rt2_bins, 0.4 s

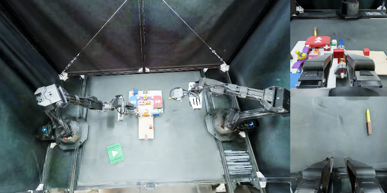R 100 -265 152, 0 0 -100, 100 -5 0, 21. L 102 62 94, -4 -97 -25, -100 4 0, 19. Camera -269 8 1036, 44 -1 -90, -5 -100 -2

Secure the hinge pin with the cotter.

0 128 128 128 128 128 128 173 127 128 122 128 128 128 255
